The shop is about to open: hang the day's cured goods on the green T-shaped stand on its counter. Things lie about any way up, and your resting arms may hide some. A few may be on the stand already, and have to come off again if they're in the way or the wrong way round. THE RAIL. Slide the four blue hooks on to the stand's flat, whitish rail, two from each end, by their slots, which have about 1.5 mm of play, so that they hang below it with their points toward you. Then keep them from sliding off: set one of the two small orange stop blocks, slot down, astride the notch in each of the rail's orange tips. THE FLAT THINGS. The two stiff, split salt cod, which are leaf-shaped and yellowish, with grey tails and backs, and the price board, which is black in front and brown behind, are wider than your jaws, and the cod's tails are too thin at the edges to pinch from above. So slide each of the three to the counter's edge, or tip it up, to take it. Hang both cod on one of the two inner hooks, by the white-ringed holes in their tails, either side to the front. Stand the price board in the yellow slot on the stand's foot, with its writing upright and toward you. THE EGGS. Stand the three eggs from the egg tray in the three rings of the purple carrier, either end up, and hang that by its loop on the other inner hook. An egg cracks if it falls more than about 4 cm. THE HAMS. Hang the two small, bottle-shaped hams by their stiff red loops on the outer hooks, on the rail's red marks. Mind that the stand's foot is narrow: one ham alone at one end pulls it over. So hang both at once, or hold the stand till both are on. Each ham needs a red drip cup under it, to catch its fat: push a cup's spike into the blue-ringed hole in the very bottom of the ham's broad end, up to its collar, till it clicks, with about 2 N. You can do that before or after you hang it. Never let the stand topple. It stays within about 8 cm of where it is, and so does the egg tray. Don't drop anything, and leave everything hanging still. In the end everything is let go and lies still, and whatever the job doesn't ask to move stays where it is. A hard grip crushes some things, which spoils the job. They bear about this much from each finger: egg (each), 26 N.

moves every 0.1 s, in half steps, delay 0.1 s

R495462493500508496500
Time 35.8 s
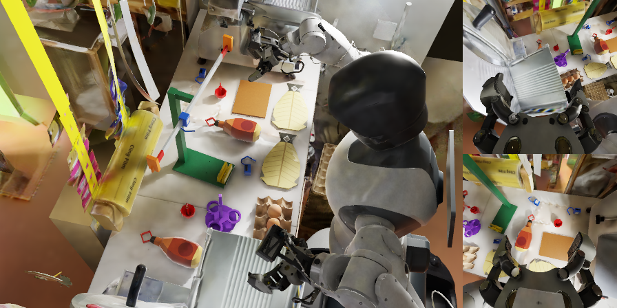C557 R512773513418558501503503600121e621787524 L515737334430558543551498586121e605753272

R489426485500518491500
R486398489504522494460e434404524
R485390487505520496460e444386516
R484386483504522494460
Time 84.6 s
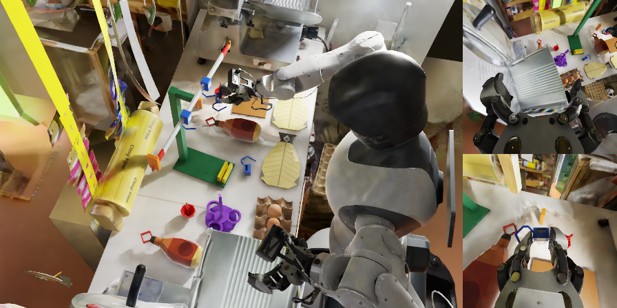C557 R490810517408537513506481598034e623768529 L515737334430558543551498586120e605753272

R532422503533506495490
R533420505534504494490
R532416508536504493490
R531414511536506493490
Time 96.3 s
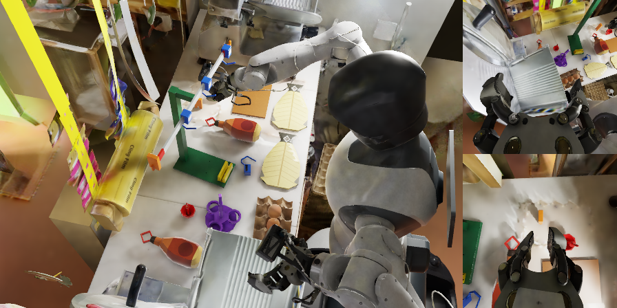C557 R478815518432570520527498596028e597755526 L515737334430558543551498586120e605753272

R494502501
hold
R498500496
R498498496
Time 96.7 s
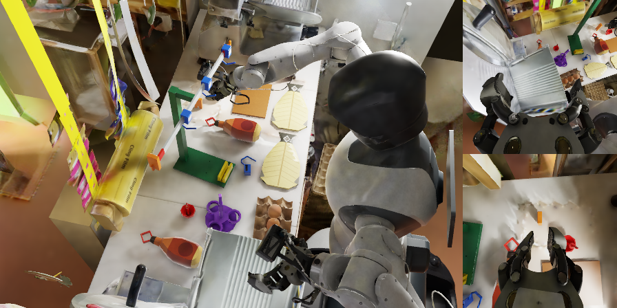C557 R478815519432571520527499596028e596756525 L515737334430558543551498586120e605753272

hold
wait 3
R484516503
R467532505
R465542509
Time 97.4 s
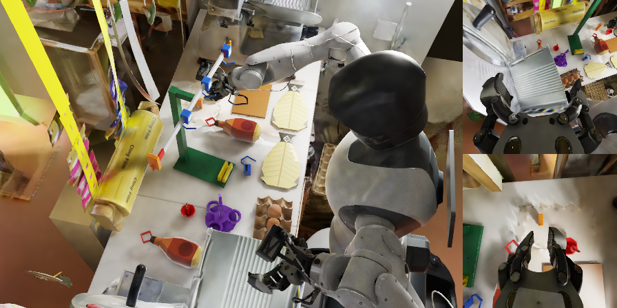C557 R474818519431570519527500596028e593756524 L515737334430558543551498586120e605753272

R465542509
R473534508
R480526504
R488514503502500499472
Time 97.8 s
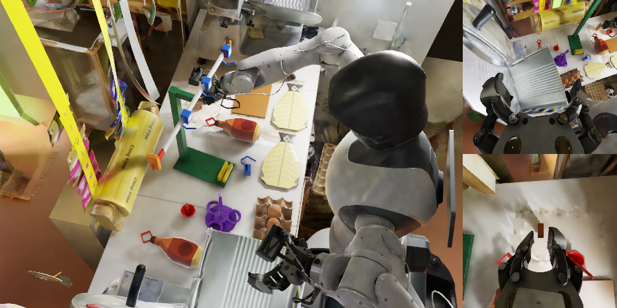C557 R469823521432570519527500596028e588758522 L515737334430558543551498586120e605753272

R496506502502500499472
R501504502502500499485
R502504504500502500488
R501504502500500500488
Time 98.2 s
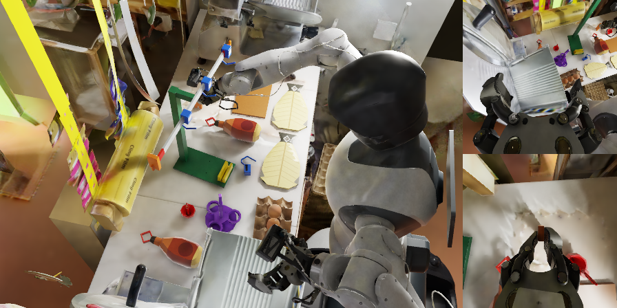C557 R467824521432570520527499596012e586759522 L515737334430558543551498586120e605753272

R503504501499500498488
R503504503
R503502501
R503482501
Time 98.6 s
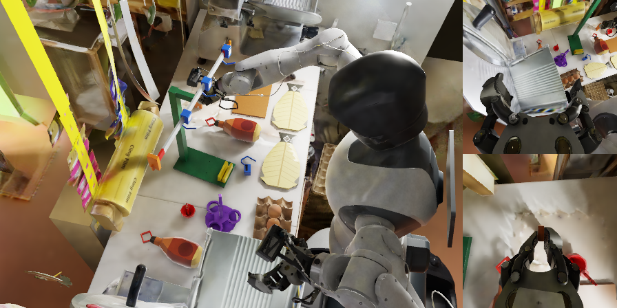C557 R467824521432570520527499596012e586759522 L515737334430558543551498586120e605753272

R502462499
R496446502
R496442502
R496462500
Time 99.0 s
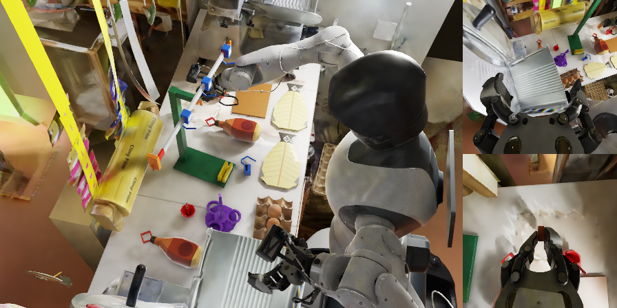C557 R468818521433572520528499596012e587757522 L515737334430558543551498586120e605753272

R496480500e503504503
R497494499
R499496498
hold
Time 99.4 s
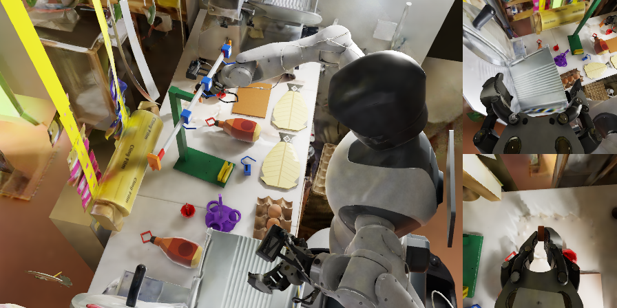C557 R468815521432571520528499596012e587756522 L515737334430558543551498586120e605753272

R497496499
R497496499
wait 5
R527468512496498502490
R552434523492496501490
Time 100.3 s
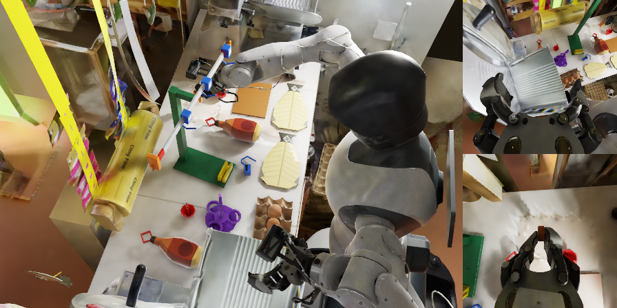C557 R469814521432571519527500596012e589756523 L515737334430558543551498586120e605753272

R559412535492496501490
R559408535
R556406534499500498490
R553406531
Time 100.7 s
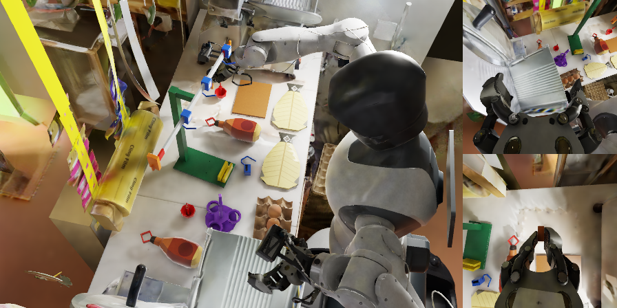C557 R481799527433573514524503597012e601752527 L515737334430558543551498586120e605753272

R545400528504500498490e537492506
R544402527507502497490
R539398520508504499490
R539398516510504498490
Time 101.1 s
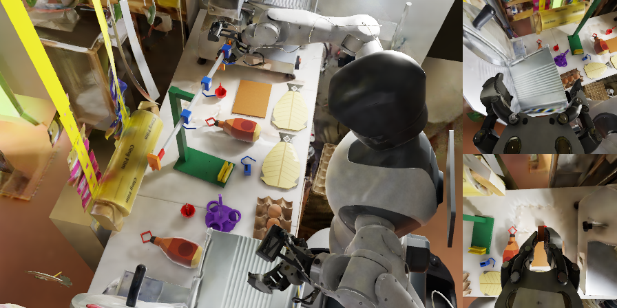C557 R491780532436575518525499597012e608749527 L515737334430558543551498586120e605753272

R534392507511506500490
R529392501512506502490
R522390486513508501490
R520392476513510501490
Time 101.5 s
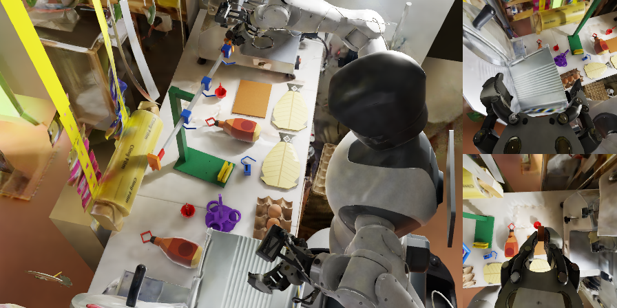C557 R499757534440574528531490594012e608742526 L515737334430558543551498586120e605753272

R509394457512506503490
R504400448511506504490
R497412434509506505490
R491420423509506505490
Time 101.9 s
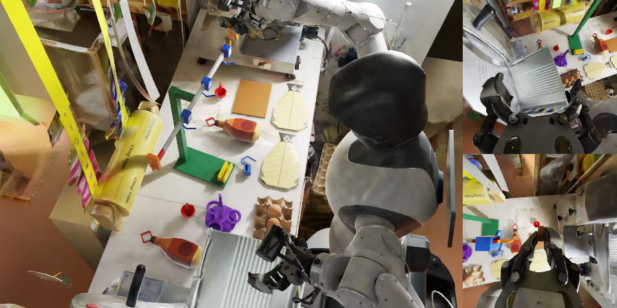C557 R500740525440572536537484592012e605733522 L515737334430558543551498586120e605753272

R489446435508504503490e488434462
R492468458
R494482476
R496488480
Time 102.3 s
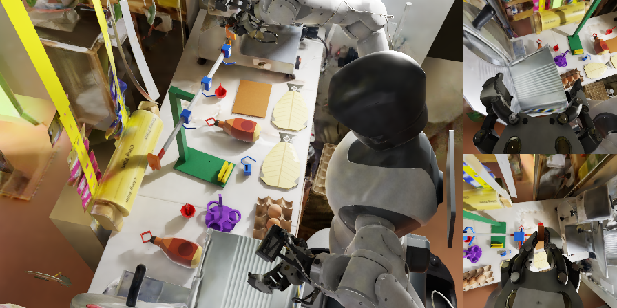C557 R499730514440569540539482590012e602722516 L515737334430558543551498586120e605753272

R496492482e507470482
R498492486e513468479
R500490496503504501490
R499492494
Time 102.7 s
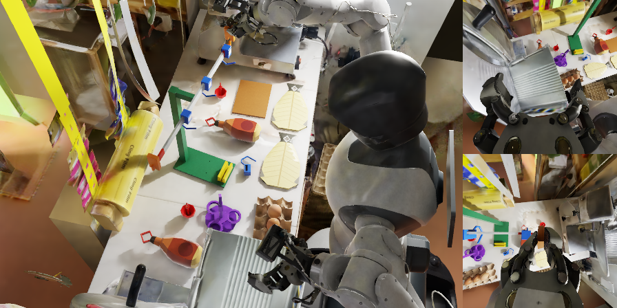C557 R498729510440569540539482590012e603718512 L515737334430558543551498586120e605753272

R498496490
R498496490503500501490e512476482
R499496492e515472480
R503494501
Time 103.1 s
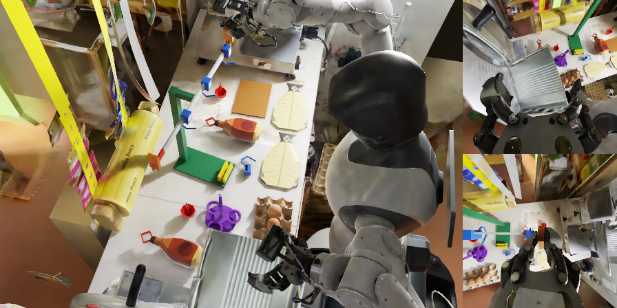C557 R497728508439568540540482590012e603715510 L515737334430558543551498586120e605753272

hold
hold
hold
R502506504497500499490
R500510504497500497490
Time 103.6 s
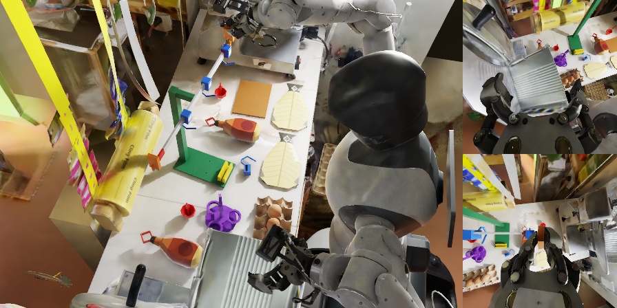C557 R497727508439568541540481590012e604713509 L515737334430558543551498586120e605753272

R501514506
R500516504e511486491
R501516502e516482487
R503508503
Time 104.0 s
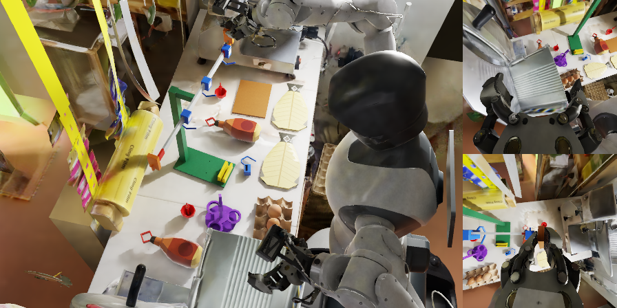C557 R497730509440569540540483590012e605712509 L515737334430558543551498586120e605753272

R503510501
R502514499
R501512502e508490492
R500512500e509488490
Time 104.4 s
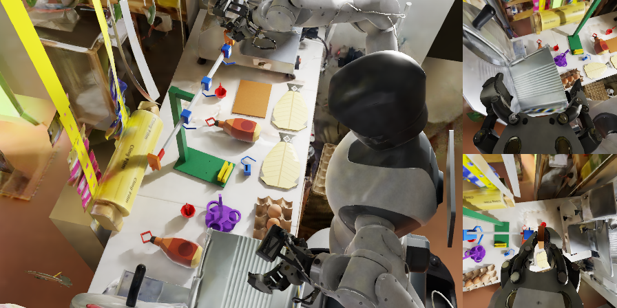C557 R497732509440569540540482590012e607712508 L515737334430558543551498586120e605753272

R503510501
R502512499
R499508498
R498506494
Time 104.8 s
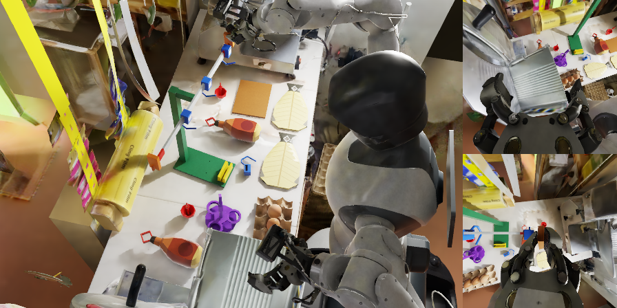C557 R497733509440569540540482590012e608710507 L515737334430558543551498586120e605753272

R497506493e502486484
R496504491e504484483
R502504499492500501490
R503506503481500506490
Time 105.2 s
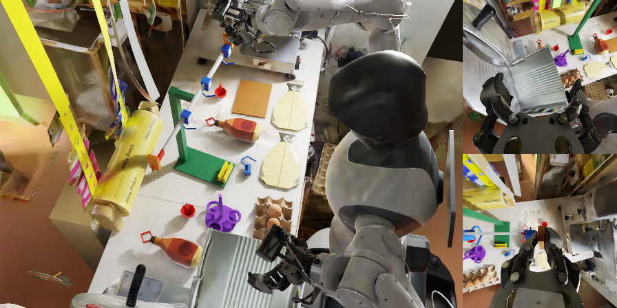C557 R497734507440569540540483590012e608709506 L515737334430558543551498586120e605753272

R503506507476500510490
R503506507476500510490
R503506503487500506490
R502504499
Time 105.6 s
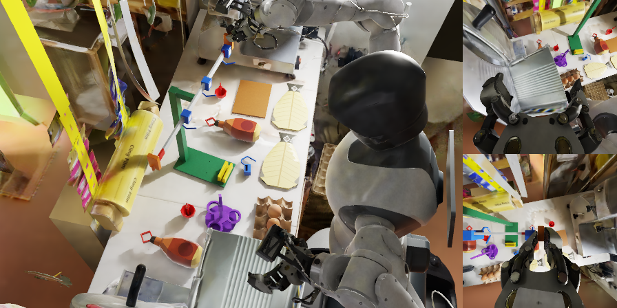C557 R497735509436570530541499591012e611713510 L515737334430558543551498586120e605753272

hold
hold
hold
R500502500500500500514
R500502500500500500511
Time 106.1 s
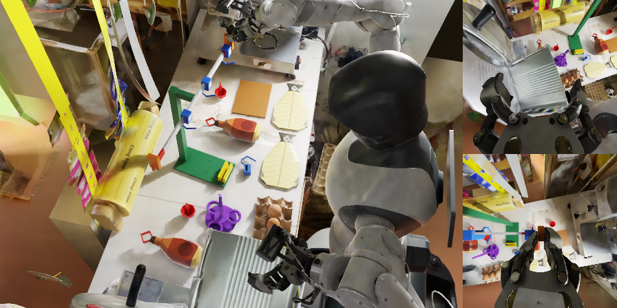C557 R497735509435570529541500591014e611714511 L515737334430558543551498586120e605753272

R500500500500500500509
hold
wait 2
R522476490
R546450480
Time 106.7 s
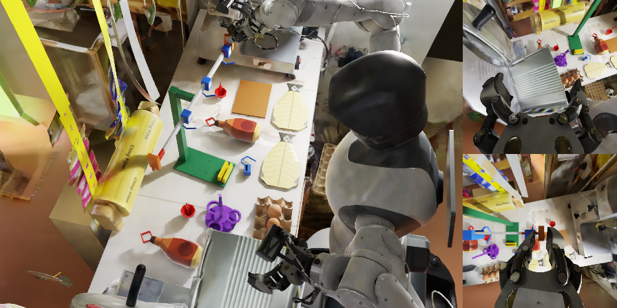C557 R498735508436571529541500591023e612714511 L515737334430558543551498586120e605753272

R531458486
R509482496
hold
hold
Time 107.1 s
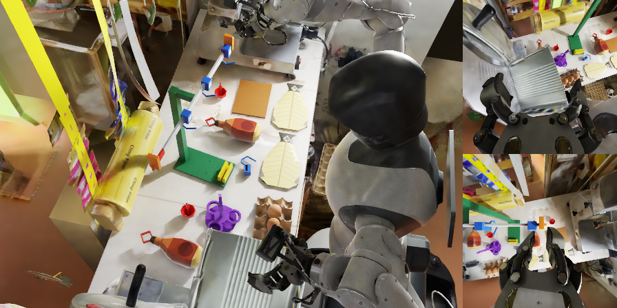C557 R503729506435570529541500591023e615712510 L515737334430558543551498586120e605753272

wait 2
L499498498e503498501
L497496493502496499500e507492501
L492490486505492496500e513482505
L487486480507490495500e519470509
L484480472507488495500e525460513
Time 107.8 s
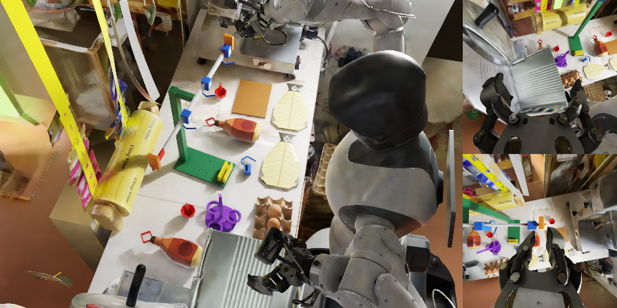C557 R503729506435570529541500591023e615712510 L513735332430558541547495588120e607749273

L480476469506484493500e527448517
L475470467504482494500e525438522
L471464469504480494500e523428527
L466458473502480495500e517418534
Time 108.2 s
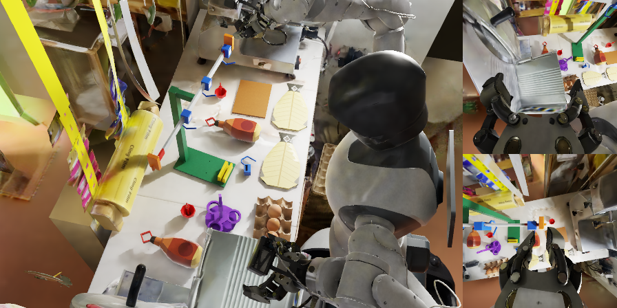C557 R503729506435570529541500591023e615712510 L509730327428559536538490592120e611739277

L459454481498480496500e509408542
L453450492497482497500e497402549
L446448506493484499500e485398557
L438450523490488498500e473398562
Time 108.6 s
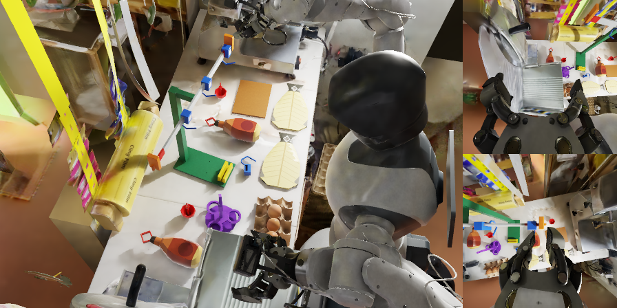C557 R503729506435570529541500591023e615712510 L501720324425560527526490596120e612721285

L431456543488492498500e458400569
L423464564488496498500e445406574
L419474585488500497500e432414580
L416488602488504497500e422424582
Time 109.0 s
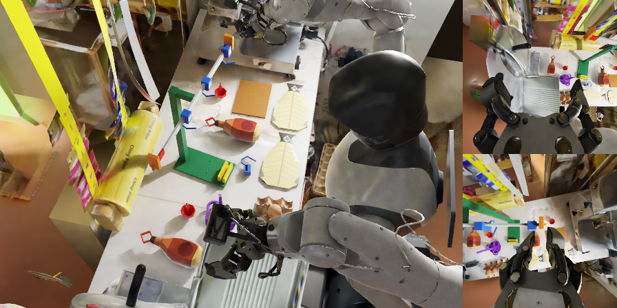C557 R503729506435570529541500591023e615712510 L487710334424562519521496598120e604702299

L417504615488508497500e418438582
L422522626489510496500e413452581
L427536632493512494500e413464580
L436548633494514492500e413476575
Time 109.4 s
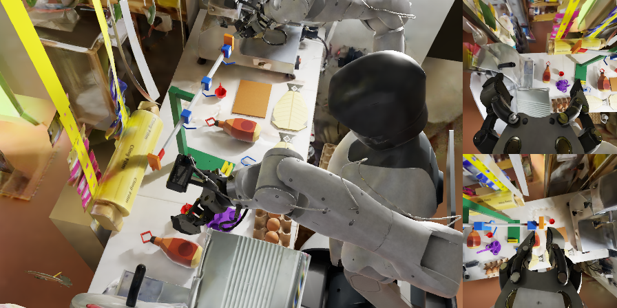C557 R503729506435570529541500591023e615712510 L470711358426564519526502596120e588690315

L446554626496514491500e418486568
L458558619499514492500e428496560
L468556601499512492500e439500551
L478550584499510494500e450504541
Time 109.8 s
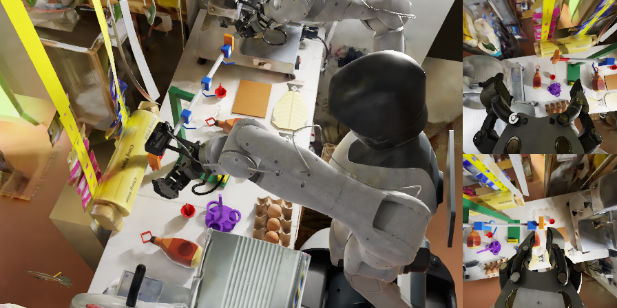C557 R503729506435570529541500591023e615712510 L460723385433569525537502593120e572687329

L485536561500508496500e465504530
L494522535500504496500e479504518
L496508515e491502508
L498502505
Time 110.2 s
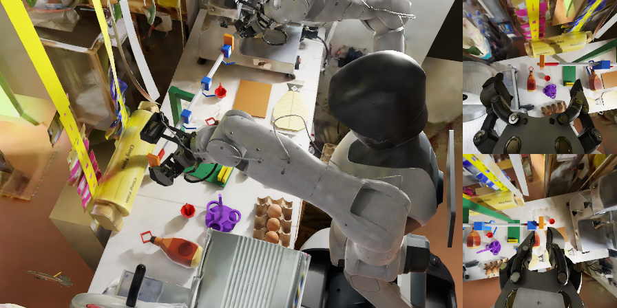C557 R503729506435570529541500591023e615712510 L458727393435571528540501592120e566688334

hold
hold
hold
L495508504500500500460
L492512506500502500460
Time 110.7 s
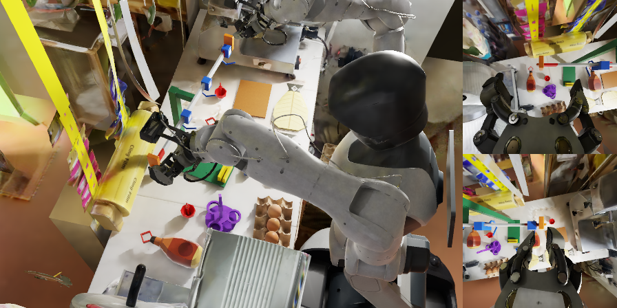C557 R503729506435570529541500591023e615712510 L458728394435571528540501592114e565688335

L486518508500502500460
L484518509500500500460
L482520510500500500460
L482520510500500500465
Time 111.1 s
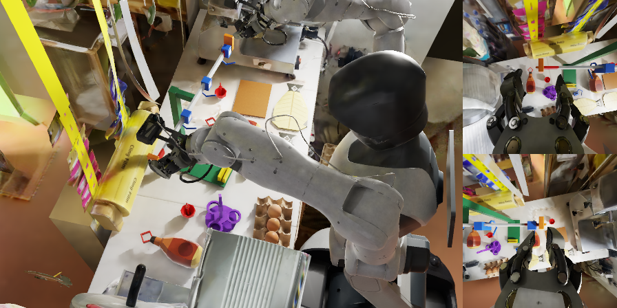C557 R503729506435570529541500591023e615712510 L455731395435571528540501591055e563688336

L482520510500500500480
L484518509500500500492
L490512507
L490510507
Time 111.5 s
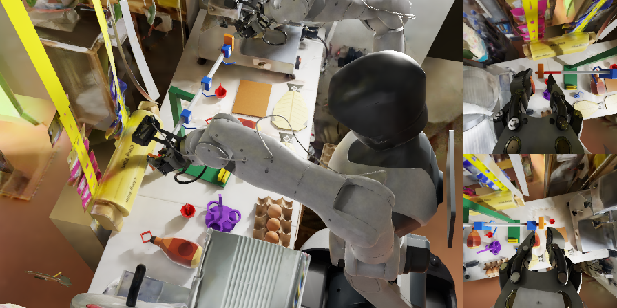C557 R503729506435570529541500591023e615712510 L452735397435571528540501592028e560689337

L490510507
L490512507
L490510507
L493506505
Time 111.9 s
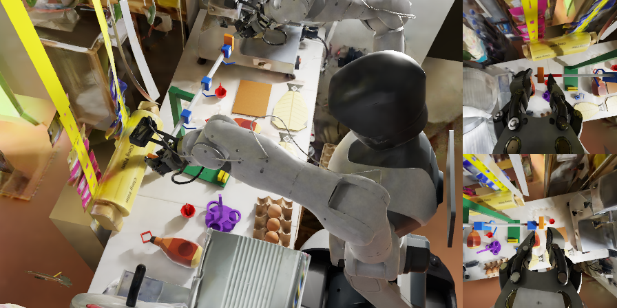C557 R503729506435570529541500591023e615712510 L450737398435571528540501592028e558690338

L498502501501500502472
L500498500501500502472
L502500499502500499484
L500500500502500499488
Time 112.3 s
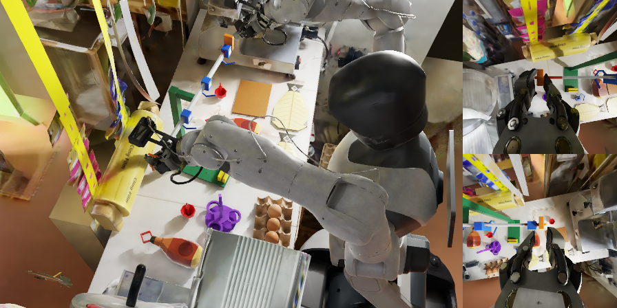C557 R503729506435570529541500591023e615712510 L449738398435571528540500592012e557690339

L500500500500500500488
L500500500500500500488
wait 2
L500494500
L500488500
L500482500
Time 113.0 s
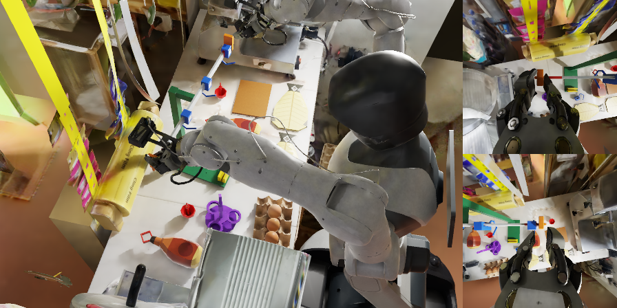C557 R503729506435570529541500591023e615712510 L449737398435571528540500592012e557690339

L501480502
L499480503
L499480503
L499480503
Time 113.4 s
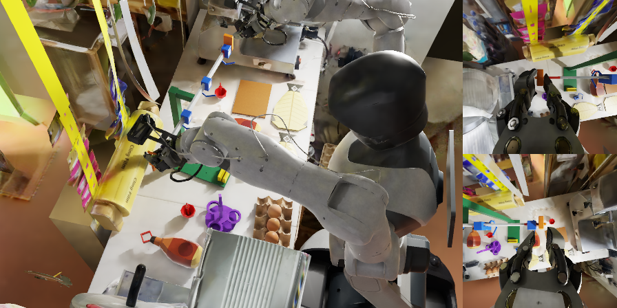C557 R503729506435570529541500591023e615712510 L449734398435571528540500592012e558690339

L499482503
L499488503
L499494503
hold
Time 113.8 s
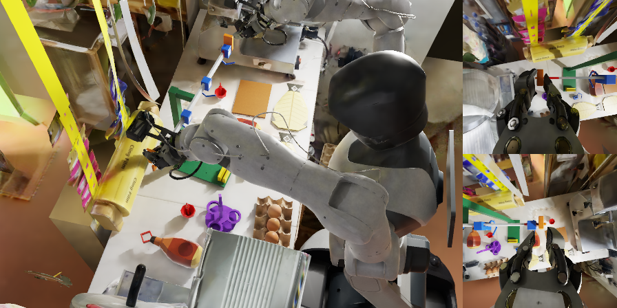C557 R503729506435570529541500591023e615712510 L449732398435571528540500592012e558690339

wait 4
L500488500
L500478500
L498470501
L500472500
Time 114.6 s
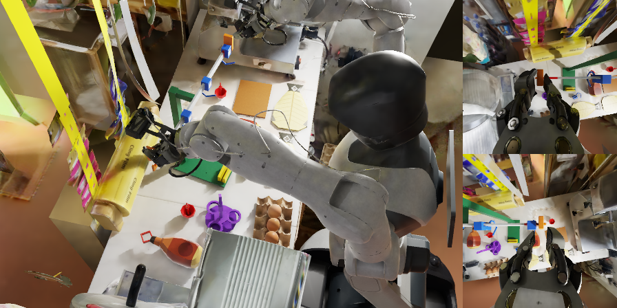C557 R503729506435570529541500591023e615712510 L449728398435571528540500592012e558690340

L500472500
L498470501
L498470501
L498472501
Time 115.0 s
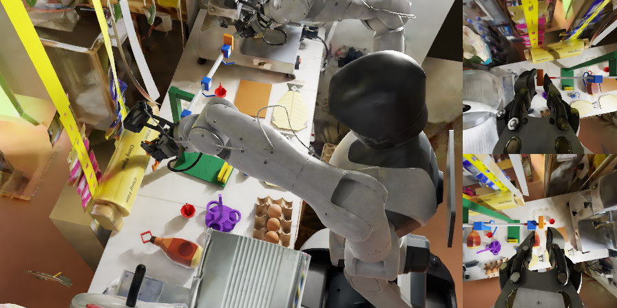C557 R503729506435570529541500591023e615712510 L449722398435571528540500592012e557690341

L498472501
L498472501
L500472500
L500472500
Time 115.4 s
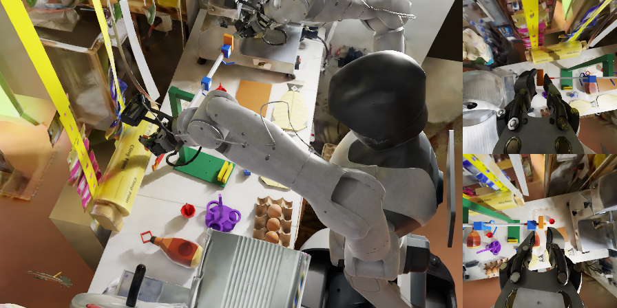C557 R503729506435570529541500591023e615712510 L449716398435571528540500592012e556691342

L498470501
L498472501
L499472503
L499472503
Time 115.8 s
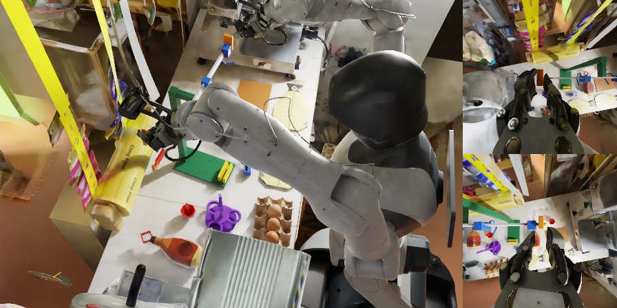C557 R503729506435570529541500591023e615712510 L449711398435571528540500592012e555691344

L498482501
L498496501
hold
hold
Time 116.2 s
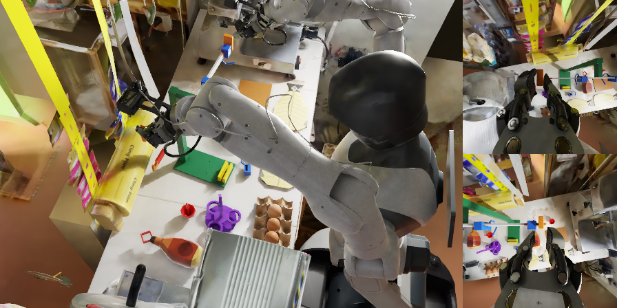C557 R503729506435570529541500591023e615712510 L449708398435571528540500592012e555692345

R496498502503498501500e500500500
R491492508510496502500e497498499
R480484515522494506500e497496497
R469474520533492512500e497494493
R461466517543488514500e497492493
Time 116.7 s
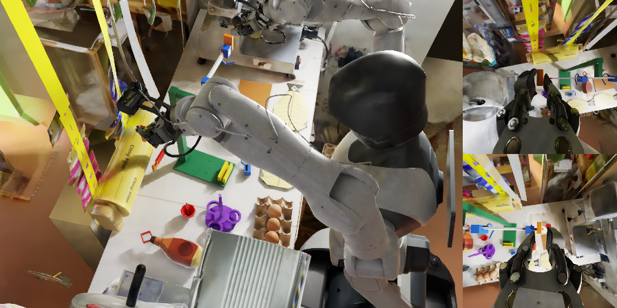C557 R500726509431564535538490592023e614712509 L449708398435571528540500592012e555692345

R456454508550482515500e496490491
R450446496557478516500e495488489
R447442479564474516500e494488487
R447444453569466513500e494486485
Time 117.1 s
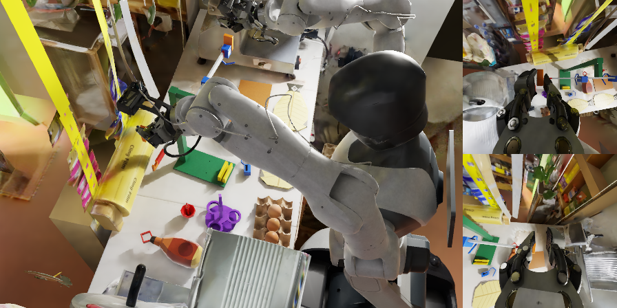C557 R490715510419538545528458586023e614710507 L449708398435571528540500592012e555692345

R447452429572460510500e494486485
R450466406573456507500e493486483
R456486384573452503500e492486482
R467514368573448497500e492484482
